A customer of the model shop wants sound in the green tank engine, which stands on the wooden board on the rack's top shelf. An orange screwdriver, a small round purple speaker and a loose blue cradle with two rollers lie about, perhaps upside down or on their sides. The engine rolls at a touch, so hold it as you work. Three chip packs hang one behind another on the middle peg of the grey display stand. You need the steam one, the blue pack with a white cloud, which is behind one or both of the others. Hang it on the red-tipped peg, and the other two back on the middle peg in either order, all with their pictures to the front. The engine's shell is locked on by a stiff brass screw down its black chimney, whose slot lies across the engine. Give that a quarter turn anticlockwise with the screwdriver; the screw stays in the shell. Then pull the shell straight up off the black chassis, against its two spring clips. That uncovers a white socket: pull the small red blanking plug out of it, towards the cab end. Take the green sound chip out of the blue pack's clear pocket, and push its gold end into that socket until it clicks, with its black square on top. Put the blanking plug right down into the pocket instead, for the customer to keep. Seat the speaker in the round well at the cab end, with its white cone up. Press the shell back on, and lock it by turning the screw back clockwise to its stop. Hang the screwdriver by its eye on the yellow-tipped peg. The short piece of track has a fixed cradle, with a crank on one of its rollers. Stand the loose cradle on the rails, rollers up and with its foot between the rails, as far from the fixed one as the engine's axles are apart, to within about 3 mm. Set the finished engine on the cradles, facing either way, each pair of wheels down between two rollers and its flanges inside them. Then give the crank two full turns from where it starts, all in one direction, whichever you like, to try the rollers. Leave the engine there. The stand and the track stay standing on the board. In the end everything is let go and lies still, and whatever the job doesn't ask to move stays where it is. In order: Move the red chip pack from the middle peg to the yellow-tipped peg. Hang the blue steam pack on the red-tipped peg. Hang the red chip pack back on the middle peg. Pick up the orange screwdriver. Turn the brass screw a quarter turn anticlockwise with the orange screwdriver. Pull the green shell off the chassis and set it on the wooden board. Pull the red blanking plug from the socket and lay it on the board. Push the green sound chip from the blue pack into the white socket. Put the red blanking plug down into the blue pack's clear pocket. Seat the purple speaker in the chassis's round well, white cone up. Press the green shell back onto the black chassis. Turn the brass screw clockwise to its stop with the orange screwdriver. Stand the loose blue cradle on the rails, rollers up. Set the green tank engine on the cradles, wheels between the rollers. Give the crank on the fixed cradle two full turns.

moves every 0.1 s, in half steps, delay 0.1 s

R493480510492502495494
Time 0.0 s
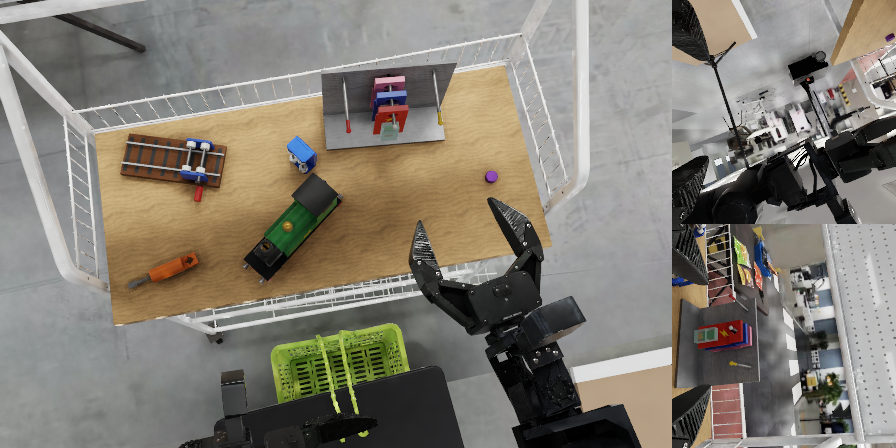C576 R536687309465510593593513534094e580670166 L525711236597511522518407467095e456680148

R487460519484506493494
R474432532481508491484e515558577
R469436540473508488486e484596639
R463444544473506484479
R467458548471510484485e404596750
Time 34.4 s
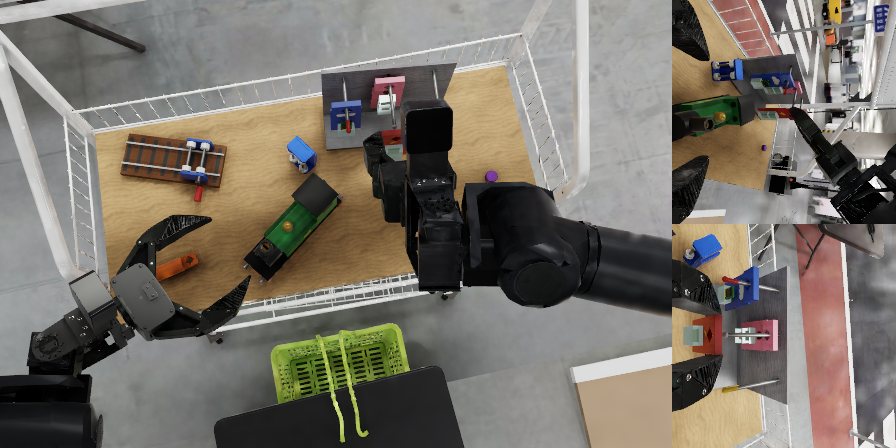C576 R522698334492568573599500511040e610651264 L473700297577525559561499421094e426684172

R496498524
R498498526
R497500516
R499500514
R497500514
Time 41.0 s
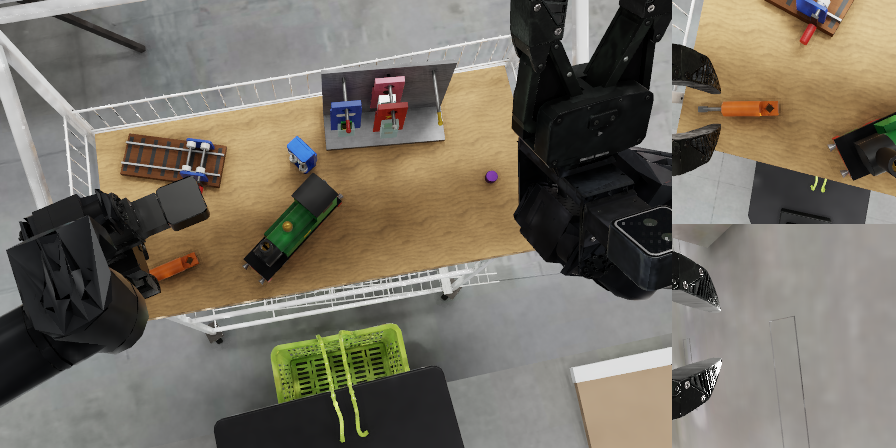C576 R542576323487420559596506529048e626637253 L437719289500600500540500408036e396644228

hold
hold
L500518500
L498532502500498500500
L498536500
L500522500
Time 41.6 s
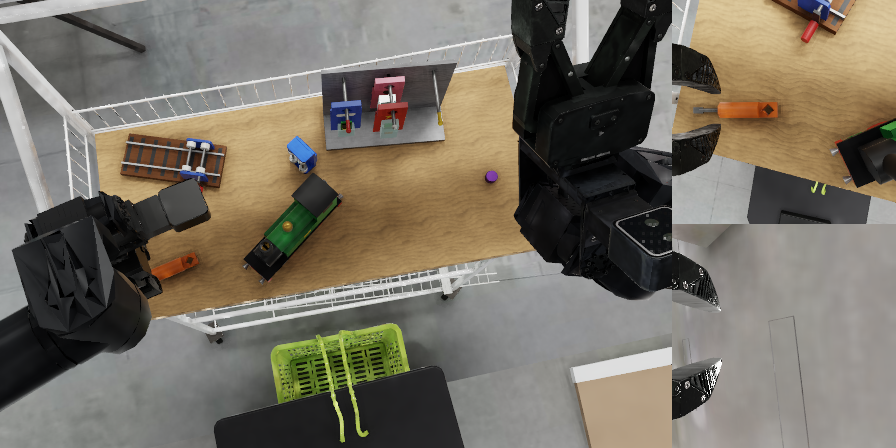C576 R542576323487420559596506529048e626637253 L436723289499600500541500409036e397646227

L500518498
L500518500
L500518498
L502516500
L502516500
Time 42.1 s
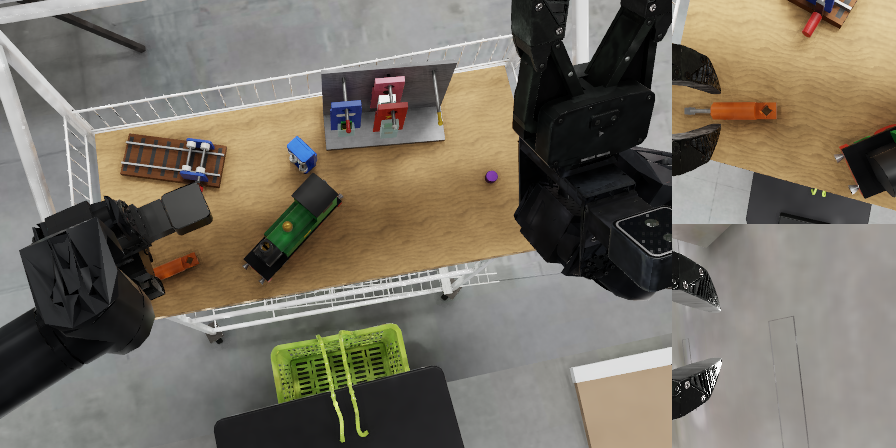C576 R542576323487420559596506529048e626637253 L436727289499600500541500409036e398649226

L502516498e507520490
L502516498e507522488
L502512496500498498464
L500504498500498498464
L500500498500500500473
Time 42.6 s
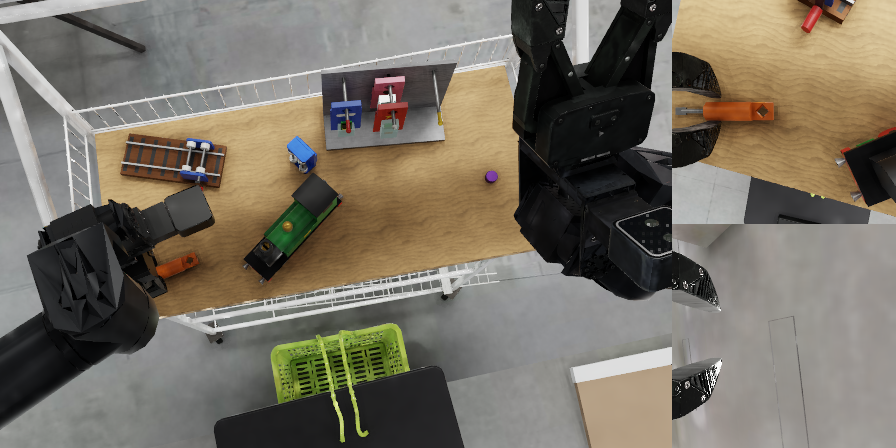C576 R542576323487420559596506529048e626637253 L436730289500600500541500409023e399652225

L500502496500500500482
L500502496500500500482
L500502498500500500482
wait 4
R496512498509498493500 L502476498
R490522495515498487500 L502450498
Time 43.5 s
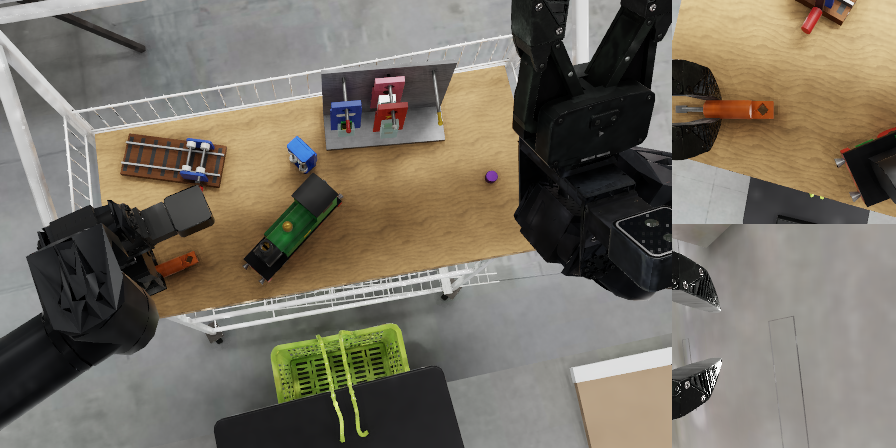C576 R542576322486419557595505530048e626637253 L436729289500600500542500409019e399652225

R492536503515502483500 L517434513501504488490
R490536501517500483500 L533432520499506480490
R492536503515500485500 L535436518499504480490
R492538503515500483500 L543440521500506476490
R488540501519500479500 L549442521500508472490
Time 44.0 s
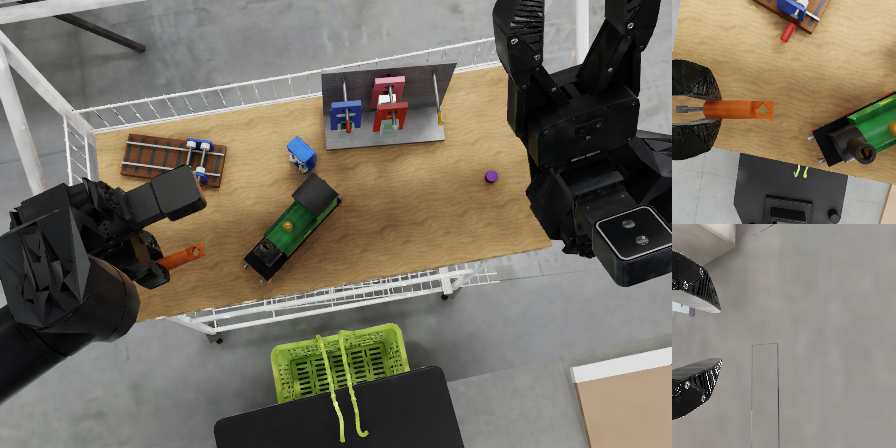C576 R538584320472414542594483530048e626639252 L444714290515599497537491407019e397647226

R492534503515502483500 L539452519500504476490
R492536503517500483495 L543456517498504476490e499486510
R486540497521498479495 L553454518498506470490e501486512
R494532506515502485500 L537458521502506478490
R492530503517502485500 L539460521500506476490
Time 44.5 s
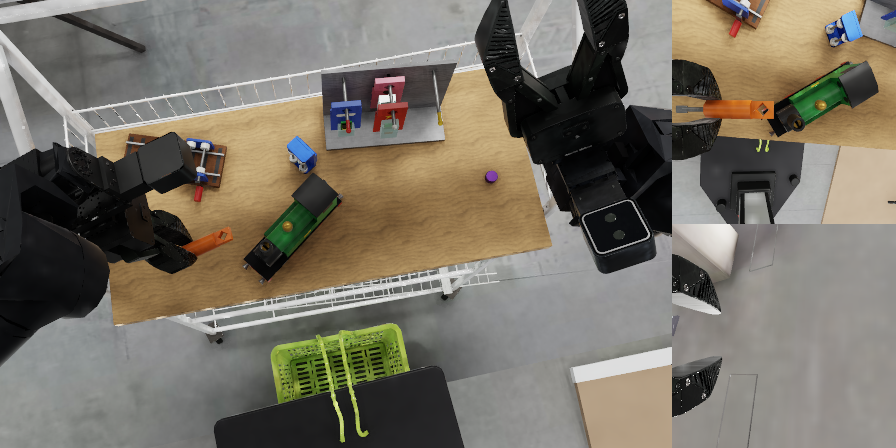C576 R535592319458414528590465526045e624641254 L455704293536593494530482406019e397646227

R484538497523498480500 L553458520496508470490
R494530504515500485500 L537468517498504478490
R494528504515502485500 L539470517498504476490
R486538495523500480500e479520515 L555464518496508468490e513502515
R494526504515500487500e483518511 L537474515498504478490e505494512
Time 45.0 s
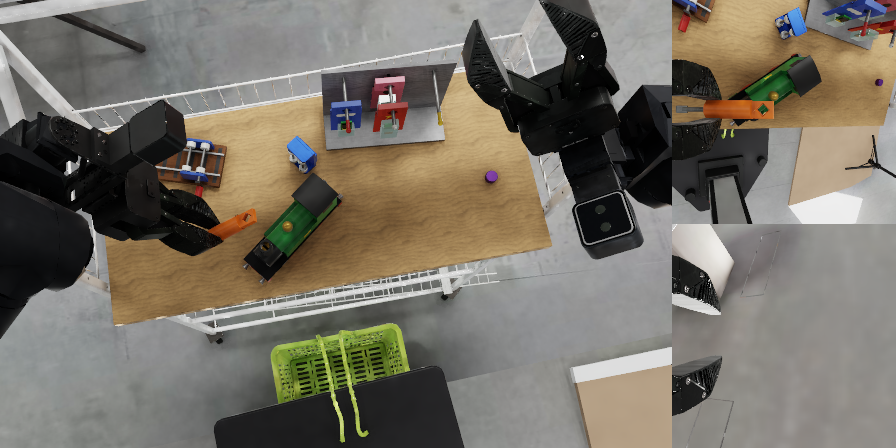C576 R532601317444418512582446519044e621644256 L467696297556582488518474405019e400649230

R496528506515502485500 L535474518499504480490
R484540495526500478500 L555468520498508470490
R486544501528500476500 L565470521497508462490
R488542503526500476500 L563474520495508462490
R488542501528500476500 L563480520495508464490
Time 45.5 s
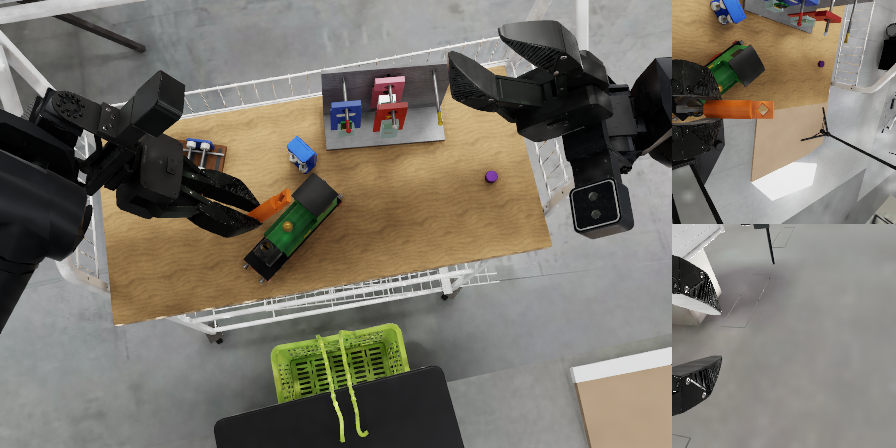C576 R528611316429430496570429507044e616646261 L480690301575564482505468405019e406652234

R486542499528500476500 L563482522497508464490e540514527
R486542499526500476500 L563490520495508464490e546514527
R486542499528500476500 L561496522495508464490
R484540497528498478500 L555500518496508468490
R484540497528498478500 L545506515496506474490
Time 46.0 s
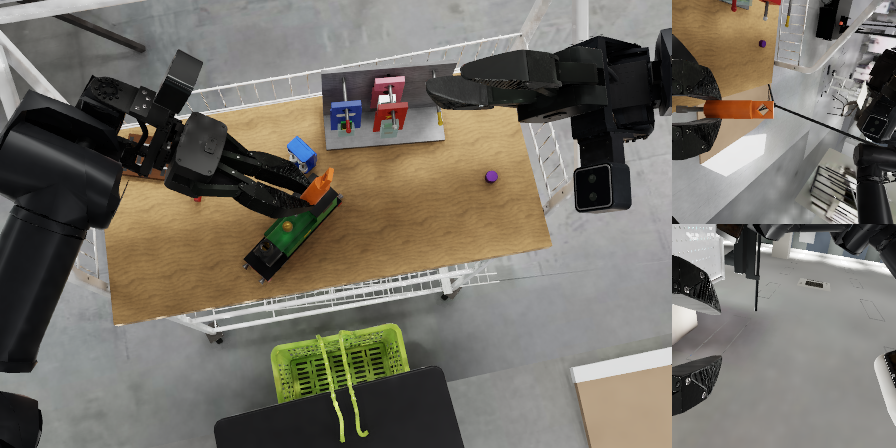C576 R524624315414453480550415486044e612645266 L496687306590535474486466407019e418657240

R482542495528498476500 L523502510497504486490
R482540493528498476500e505472508 L508498505e499486510
R482540493528498476500e510470507 L500494504e485482507
R482548493526498474500 L496498502
R481546491526498474495
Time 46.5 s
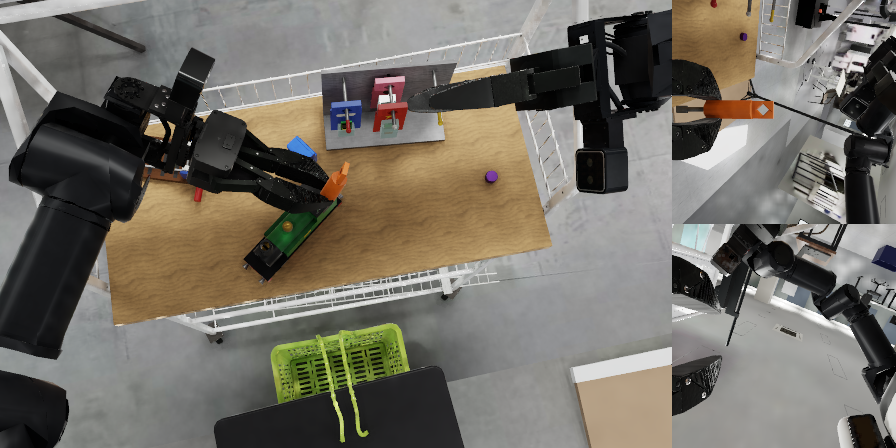C576 R519637314406483469529412463044e612639269 L501688307592526471481466408019e423657244

R483546491528498474495 L498496504
R484544493528498474500
R482546493528498474500 Le488486503
R483546491528498476500 Le488486503
R483548491528496476500 L496504502
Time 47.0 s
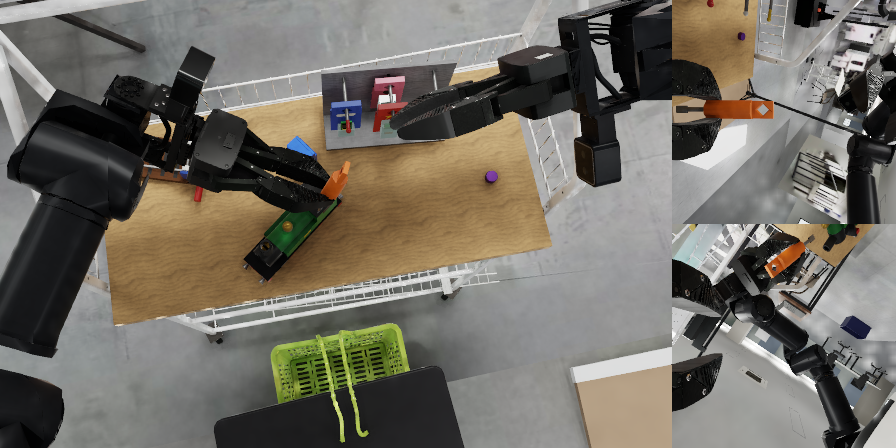C576 R516649313406511468510419443040e613636269 L501687307592526471480466408019e423656244

R483548491528496474500
R483546491528498474500
R485546491528498474500
R485546491528496474500
R483546491528496474500 Le488486503
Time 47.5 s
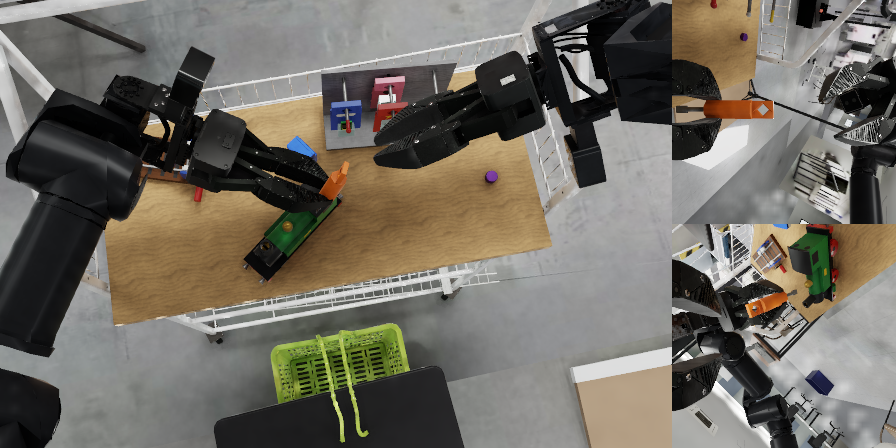C576 R512662312412541474493436424040e614635269 L501687307592527471480466408019e422655244

R483544491526498476500 Le488486503
R489526491515498485500 L498502498
R491522491513496489500 L500500500
R490528497515498485500
R487526491513498487500
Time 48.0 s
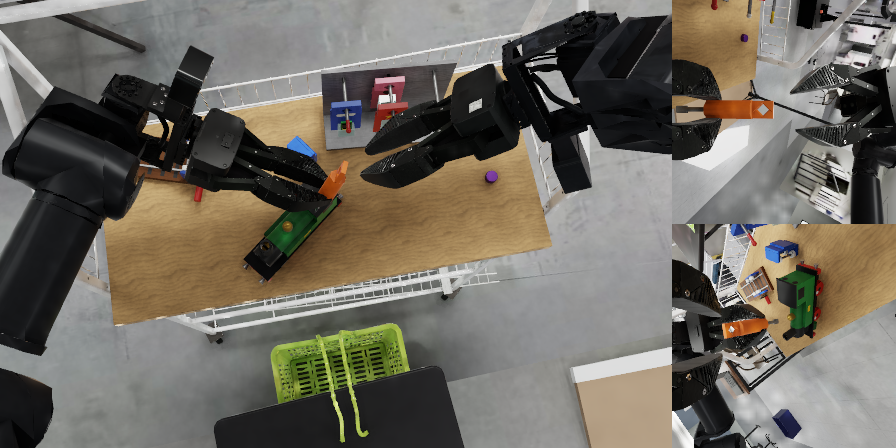C576 R509671311421559482484453413040e614634270 L501687308592527471481466408019e421653245

R490518493511498491500
R494512494504498494500
R494510496504498494500
R494512498507500492500 Le492490501
R494514498509498493500 Le492488501
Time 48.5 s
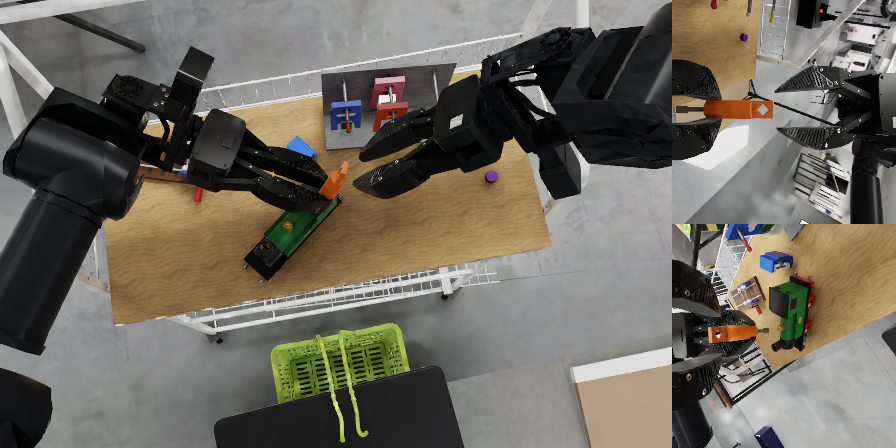C576 R508674310426566487481461410040e612634271 L501687308592526471480466408019e421653245

R492514495509498493500e500490504
R492514495507498492500e500488504
R498508498
hold
hold
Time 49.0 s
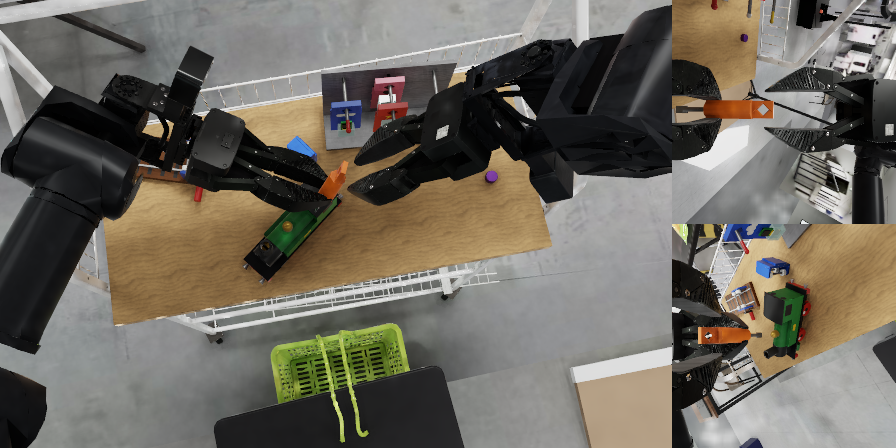C576 R507677310430571490480467408040e612633272 L501687308592527471481466408019e420652245

hold
hold
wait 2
R492512497502502502500
R484520497
R485522491
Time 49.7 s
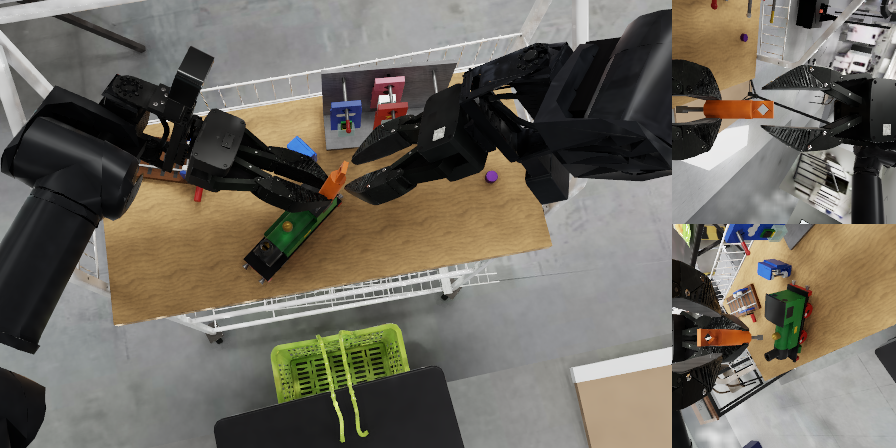C576 R505678310430570491479468408040e612634272 L501687308592527471481466408019e420652245

R486514495
R488514495
R488512497
R490512497
R490512499
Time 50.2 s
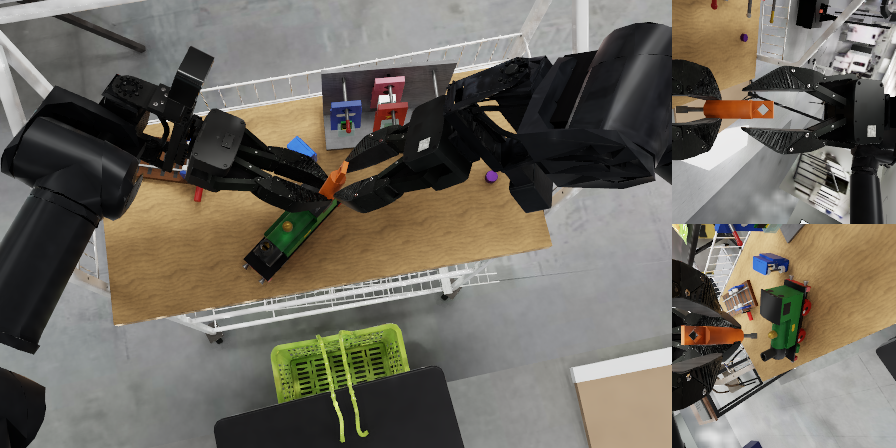C576 R502682309429570491480468408040e610636272 L501687308592527471481466408019e420652245

R490512499
R494508500500500500461
R498504500500500500461
R500502500500500500470
R500502500500502500482
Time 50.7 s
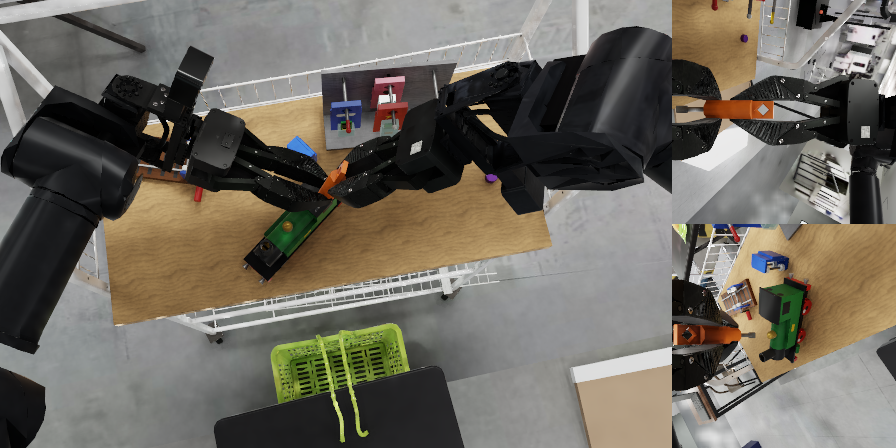C576 R501683309429570491480468407018e609637272 L501687308592527471481466408019e420652245

R500502500500502500482
R502502500500500500482
hold
hold
hold
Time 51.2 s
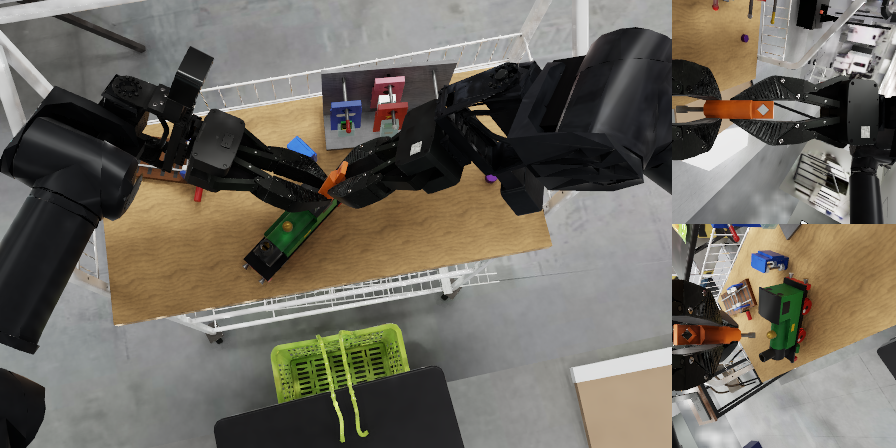C576 R501684309429570491480468408018e609637272 L501688308592527471481466408019e420652245

hold
L502500498500500498518
L500500498500500498518
L500500500500500500515
L500502500500500500507
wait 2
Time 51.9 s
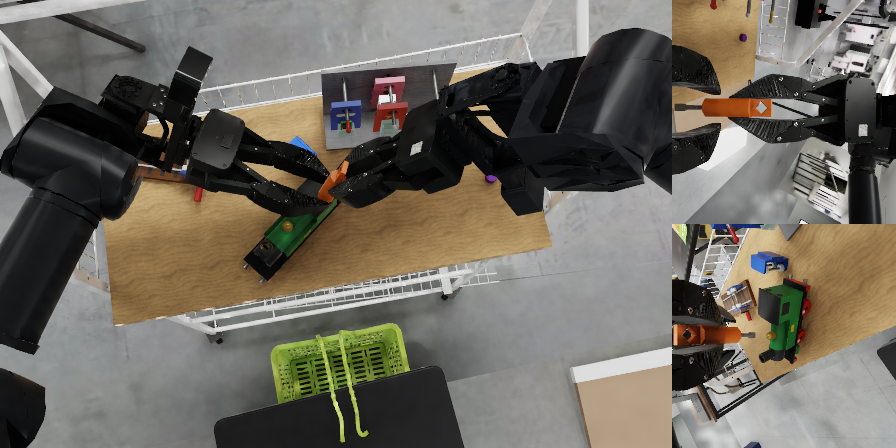C576 R501684309429570491479468408018e609637272 L501687308592526471480467408034e420652245

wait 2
L477496506
L455488513
L455480489504490504500
L465478457506482506500
L479484454504490504500
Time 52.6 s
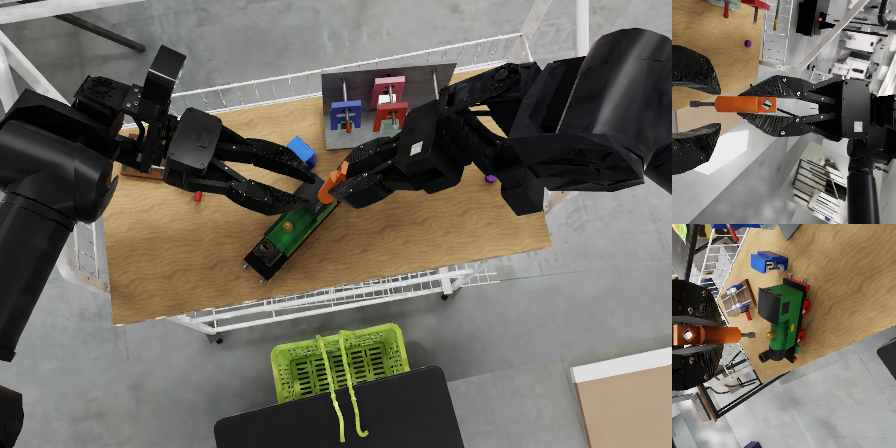C576 R501684309429570491480468408018e609637272 L494685307593528476486467407035e414651241

L496492450504488504508
L502494438506480506508
L499496430506482506506
L499502430505478508508
L497510432507470511506
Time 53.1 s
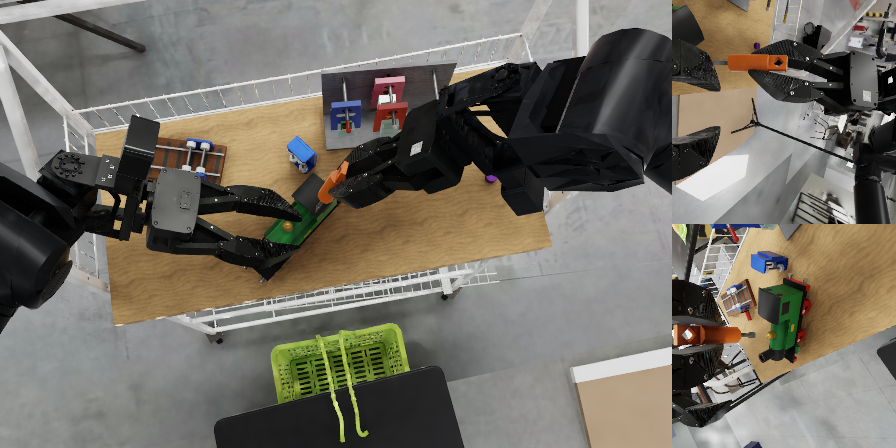C576 R501684309429570491480468408018e609637272 L492684293594534493503471404042e395650221

L491520435507468511509
L492524441507470511507
L489532455507468513509
L486536465507468511507
L483544479507468511510
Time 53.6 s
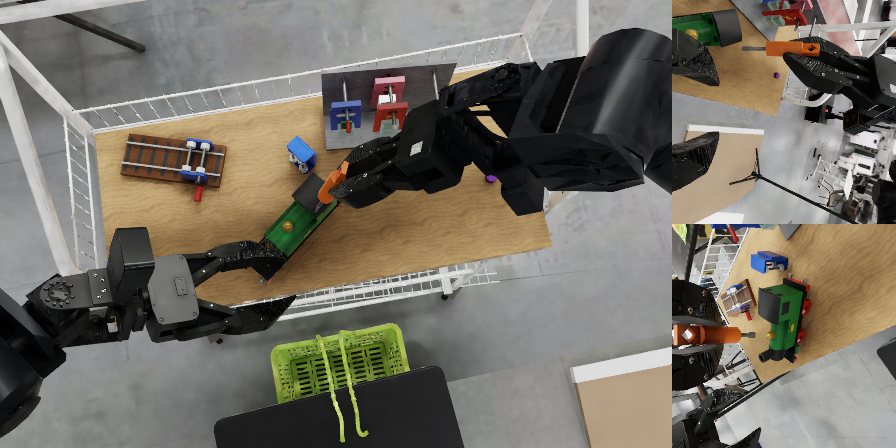C576 R501684309429570491480468408018e609637272 L489690282587543525536481408053e384645197

L481554489505468510507
L480560501505470510509
L477566510505470510506
L488542505504482506500e507520482
L489538511502486504500e511528489
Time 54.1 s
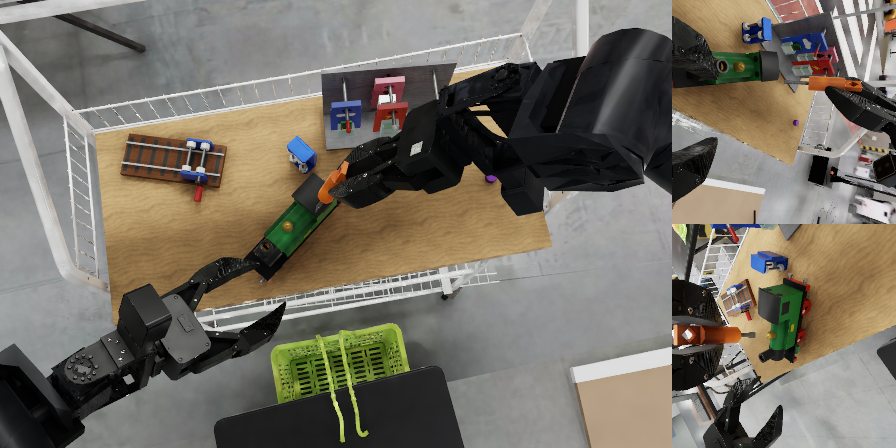C576 R501684309429570491480468408018e609637272 L483704283571548550561492421065e383644187

L484538531504482506500
L484544529504484506500
L488534521504488504500
L489528515502490502500
L491522513500492502500
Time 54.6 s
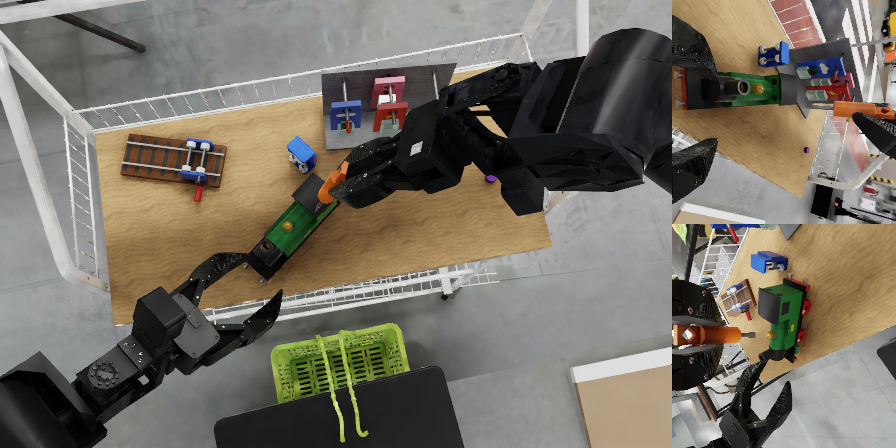C576 R501684309429570491480468408018e609637272 L480712289562549561571497429065e386650187

L493520514500494502500
L495514512
L493514510500496502500
L495512508502496502500
L495512508502496502500
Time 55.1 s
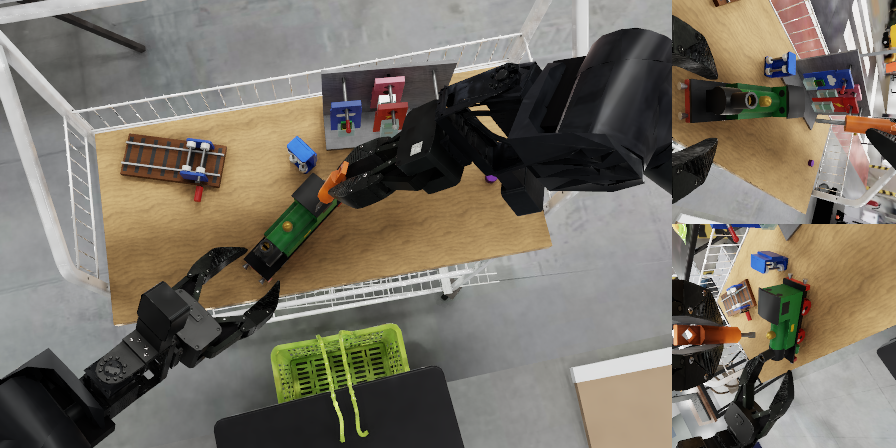C576 R501684309429570491480468408018e609637272 L478716292559550564574499433065e388653187

L495512508
L496508506
L498504502
hold
hold
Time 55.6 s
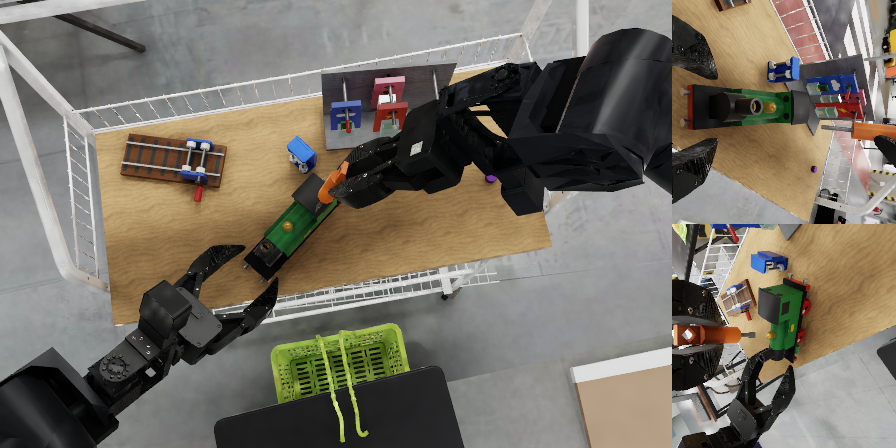C576 R501684309429570491480468408018e609637272 L477718293557550565575500434065e389655188

hold
L509508515500498500500
L516516525
L516516527
L507510517
L507508513
L507510513
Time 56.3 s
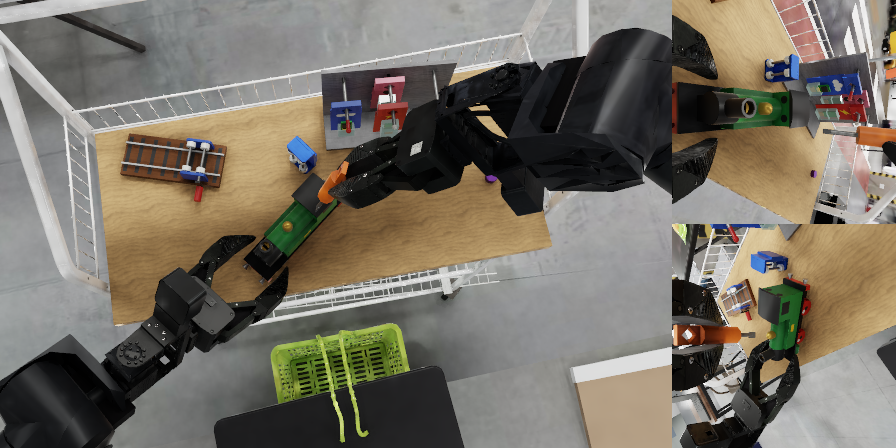C576 R501684309429570491480468408018e609637272 L480721297557550565576500434065e392659191

L509508513
L507508511
L507508511
L505508510
L505506510
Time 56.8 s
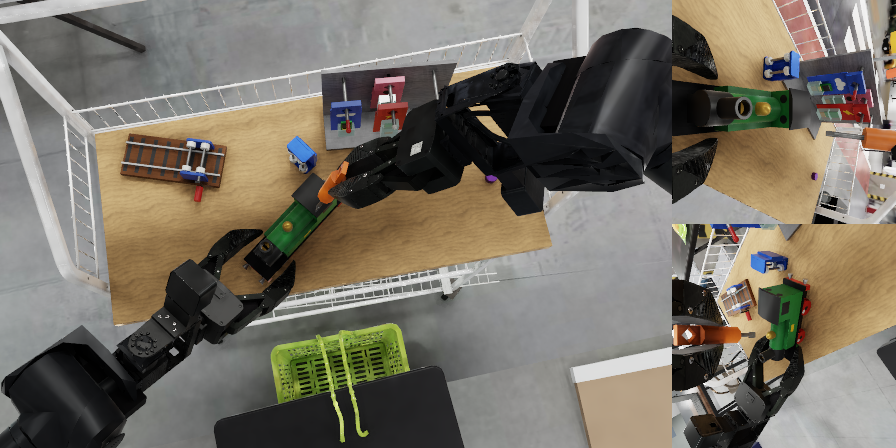C576 R501684309429570491480468408018e609637272 L483723300557550565575500434065e394662193

L504504506500500500460
L502502502500500500460
L500500500500500500460
L500500500500500500460
L500500500500500500460
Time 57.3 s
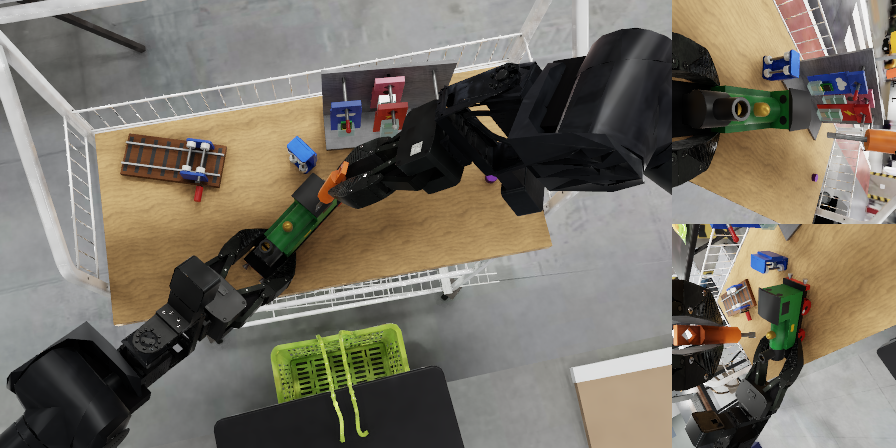C576 R501684309429570491480468408018e609637272 L483724301557550565575499434048e395663194

L500500500500500500460
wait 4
L510486499502504498490
L520472499504510498490
L542464501508522495490
L558460508515530491490
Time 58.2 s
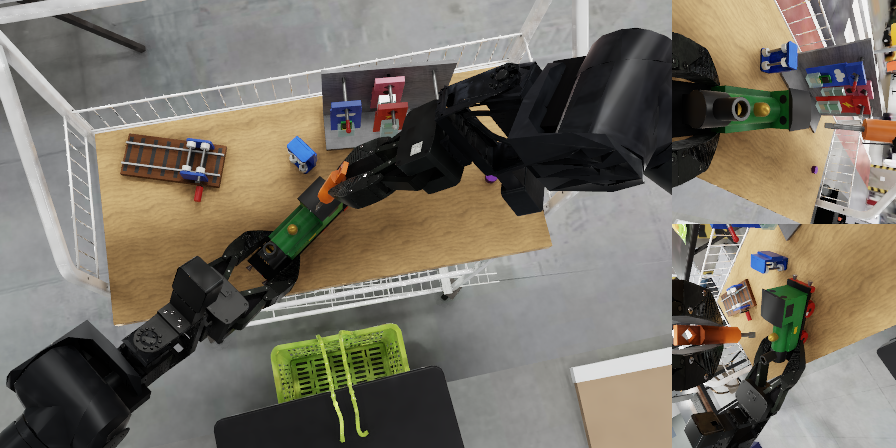C576 R501684309429570491480468408018e609637272 L486722300561549562571499430048e395663195

L559470510513534493490
L553478510510534495490
L547478513510534497490
L545484511508534501490
L537490511506536502490
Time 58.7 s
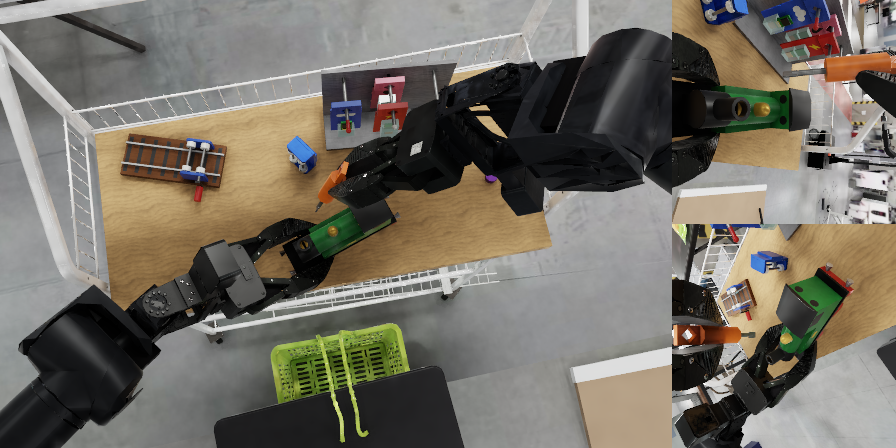C576 R501684309429570491480468408018e609637272 L500718300580542543546503411048e399665205

L533492508504536502490
R500500496504496494490 L526498508502534504490e534506555
R501500492511494489490 L524500508500534504490e538506557
R495496484517488483490 L517500511498534506490
R496498478520484477490 L511504515497534508490
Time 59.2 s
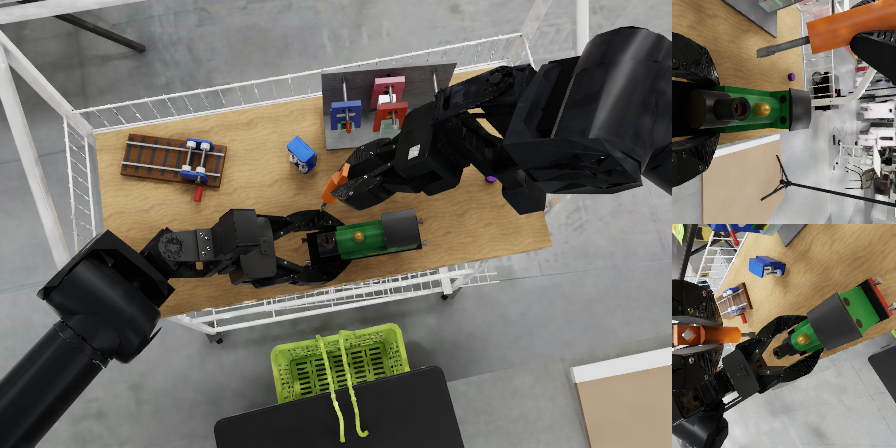C576 R502685308436576493481476405018e607635275 L508721299588546510510502401048e408666220

R495496480522484475490 L507504517495530508490
R497496480522484475490e470460532 L503506516496524506490
R498498478520484477490e472454528 L501508514498512502490
R499502484519486479490 L501514510
R497502488511492489490 L500508504
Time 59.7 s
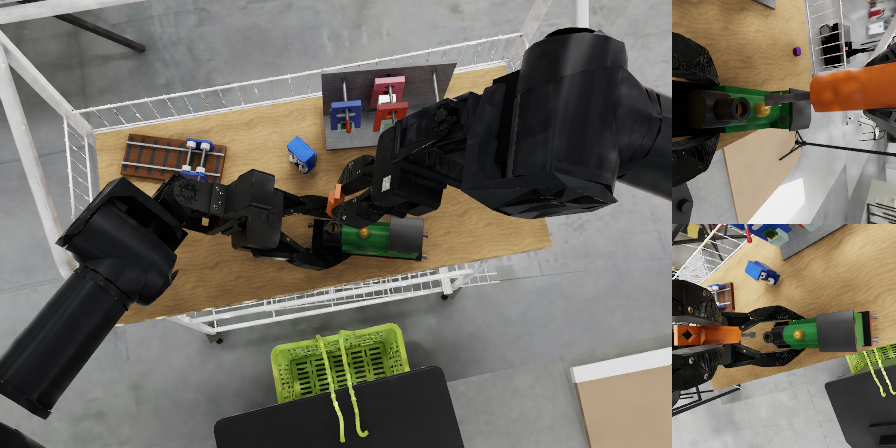C576 R502685303454589502490497401018e601628281 L509724302586550493493499400048e416665232

R496506494 L502500502
R500512500e508474501
R498516498e510470499
R504514500502498498490
R500514498
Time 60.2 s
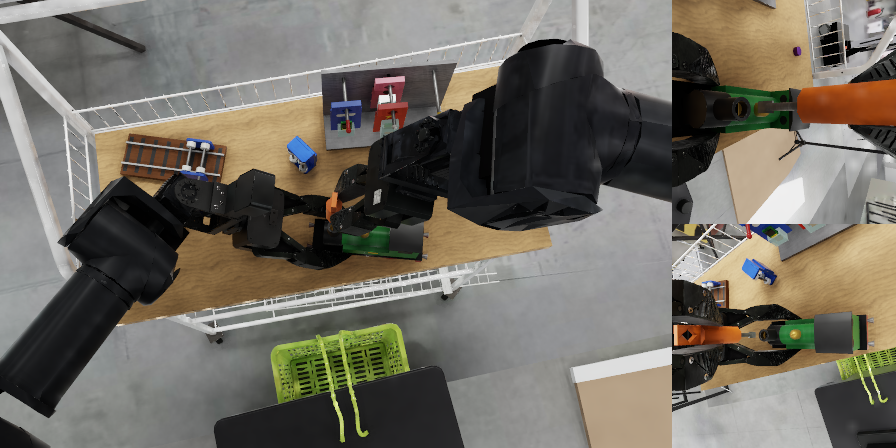C576 R502687302455590502491498400018e600625282 L509724302586550493492499400048e417665232

R500514498
R500510498e502488500
R500504498e500484502
hold
hold
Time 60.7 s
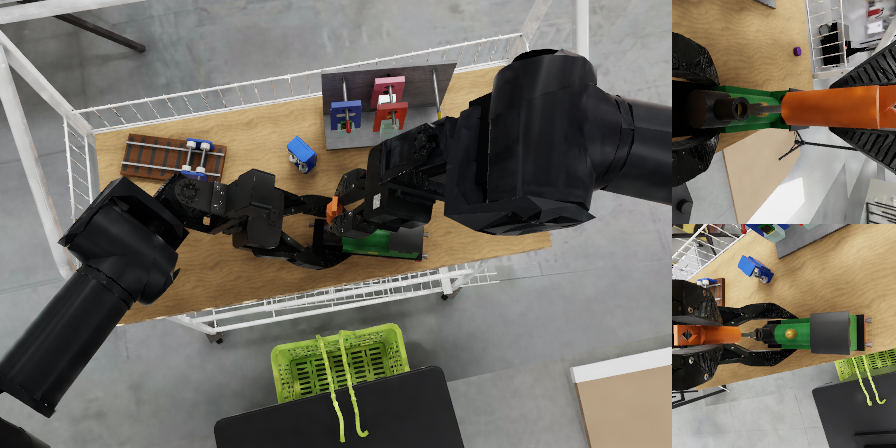C576 R502689302456590502492499400018e601624281 L509724302586550493493499400048e417665232

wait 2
R500506500
R500512500500498500490
R500512500
R500512498
R500512498e504492498
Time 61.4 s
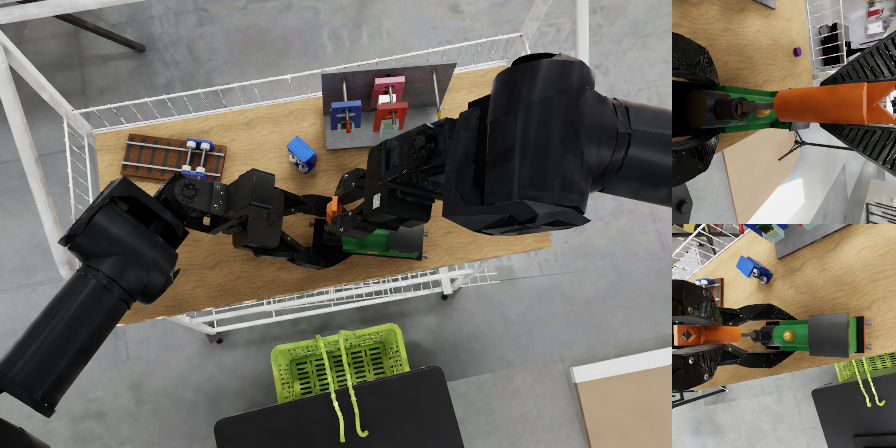C576 R502691303456590502493499400018e601624281 L509724302586550493493499400048e417665232

R500512496e506490498
R502508500
R500506498
R500506498
R500504498
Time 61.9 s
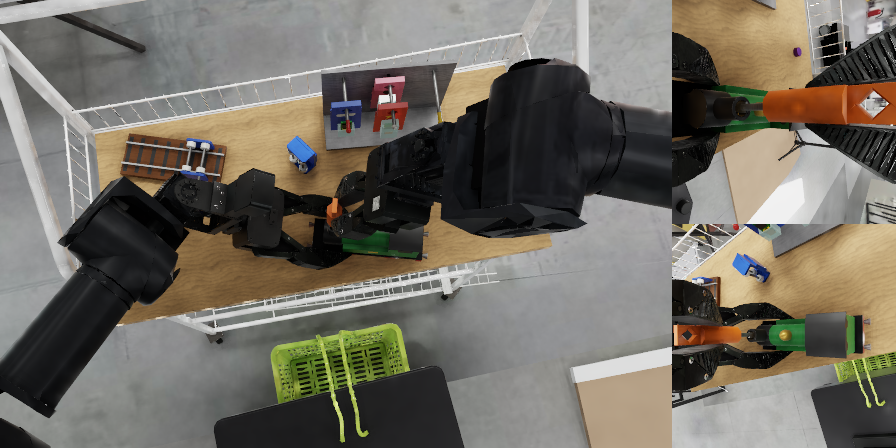C576 R502693302456590502493499400018e601623281 L509724302586550493493499400048e417665232

hold
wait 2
R500502498500490500490
R500502498500482500490
R500500500500476500490
R500500500500470500490
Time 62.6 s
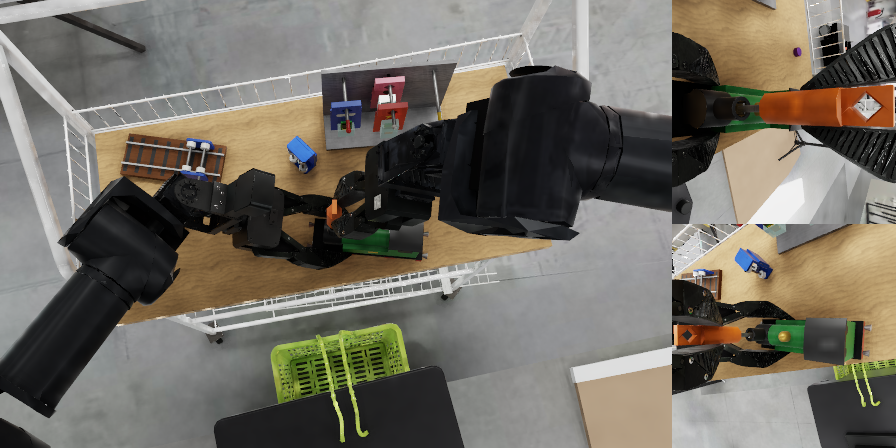C576 R502694302456590496505498400018e602622281 L509724302586550493493499400048e417665232

R502500500500468500490
R502500500500468500490
R502500500500468500490
R502500500500468500490
R502500500500468500490
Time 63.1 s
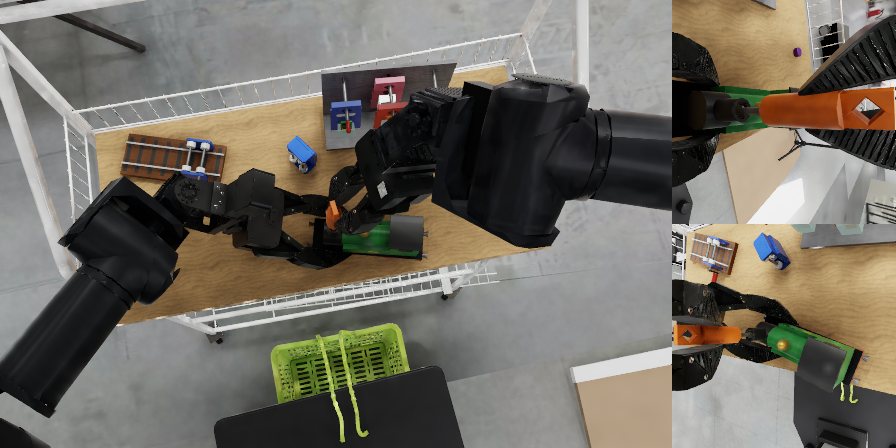C576 R502693302458589483535499406018e602619281 L509724302586550493493499400048e417665232

R502502502500468500490
R500502502500466498490
R500502500500468498490
R502502500500468500490
R502502502498468500490
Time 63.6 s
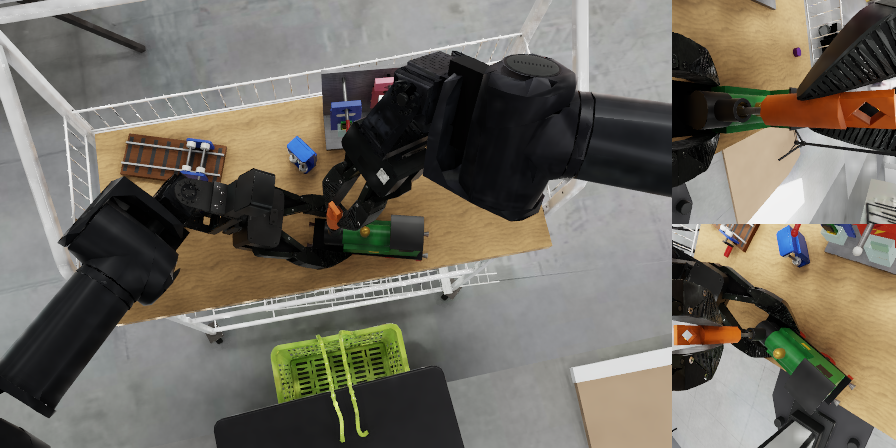C576 R502693302465590473560500420018e599619283 L509724302586550493493499400048e417665232

R502502502498468498490
R502502502500468498490
R502502500500468500490
R502502500498468500490
R502502502498468498490
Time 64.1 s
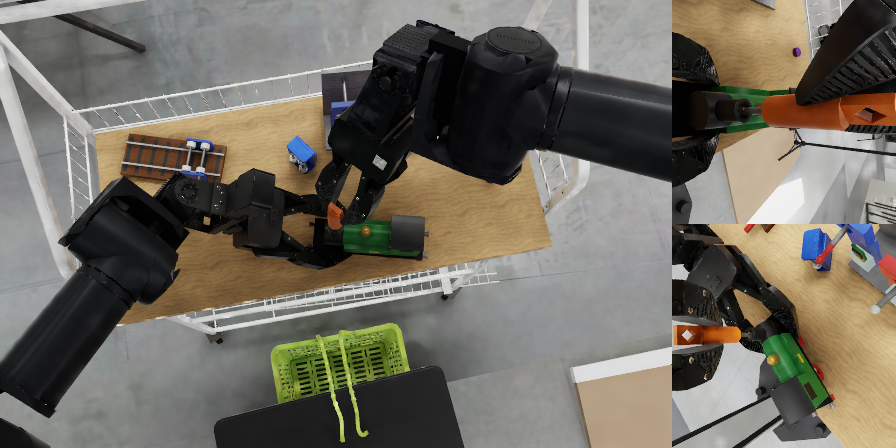C576 R502693302475590464582500442018e594619285 L509724302586550493493499400048e417665232

R502502502500466498490
R502502502500466500490
R502502502498468500490e459484515
R502504502498468498490e455478515
R502502502500468498490
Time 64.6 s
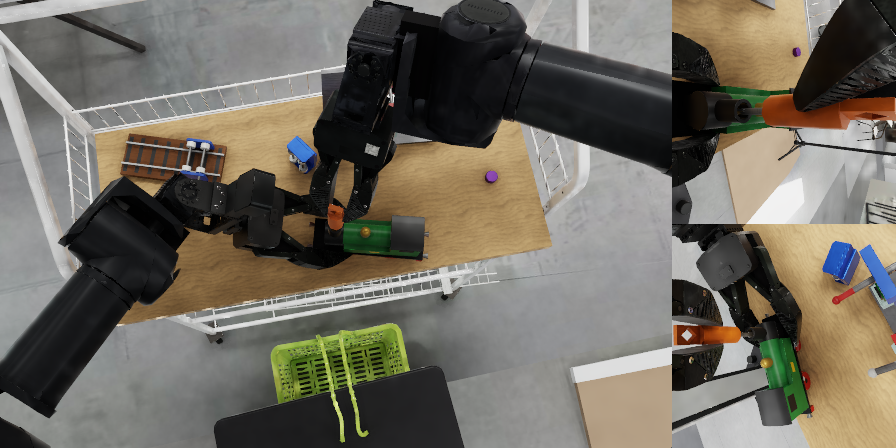C576 R502693302487589457595500470018e584619288 L509724302586550493493499400048e417665232

R502502502500468498490
R502502502500468498490
R502502502500466500490e447482508
R502502502500466500490e439466508
R504502504500472498490
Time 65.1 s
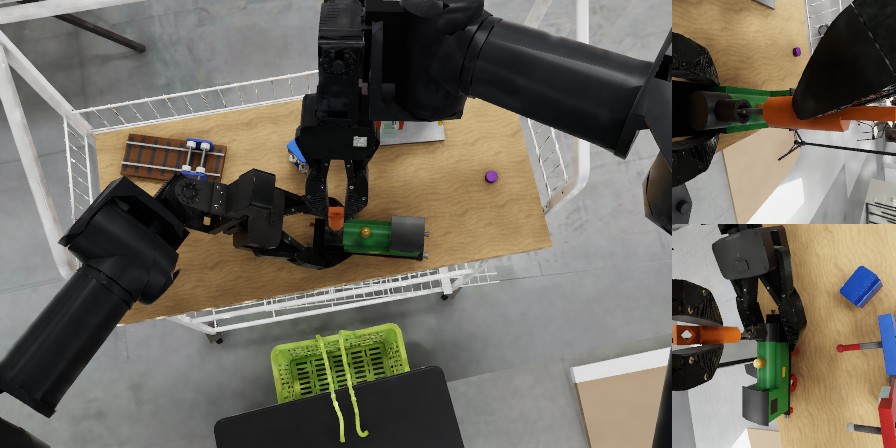C576 R502693302502589455600500504019e572617291 L509724302586550493493499400048e417665232

R504502504500478496490
R504502504502488498490
R504502504
R504502502
hold
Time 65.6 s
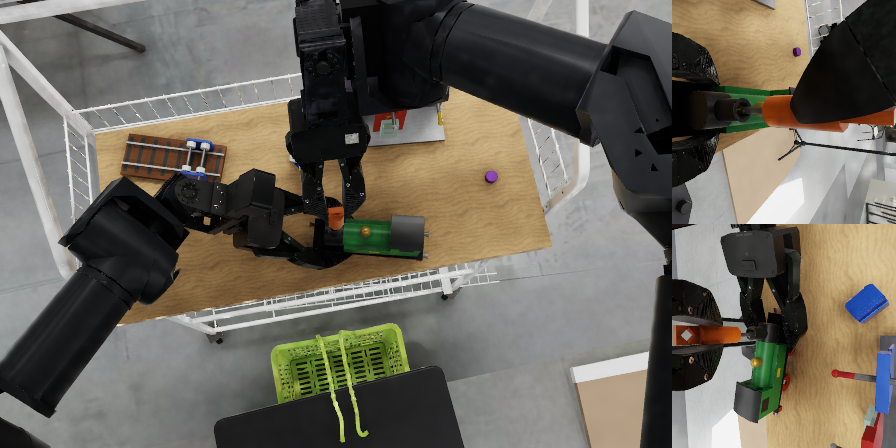C576 R502693302507589456599500514019e565613292 L509724302586550493493499400048e417665232

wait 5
R502502502500508498490
R502502502500516498490
R502500500500522500490
R502500498500522500490e514460497
R502486498500512500490e500454496
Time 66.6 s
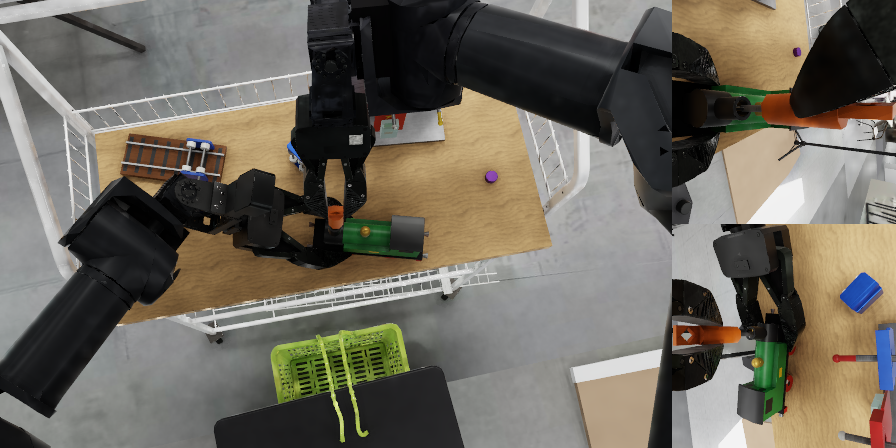C576 R502694302501590455600500502018e568611291 L509724302586550493493499400048e417665232

R502472498
R502462502500508498490
R504460504498516500490
R504474506498528502490e525454488
R506490506500536502490e531454486
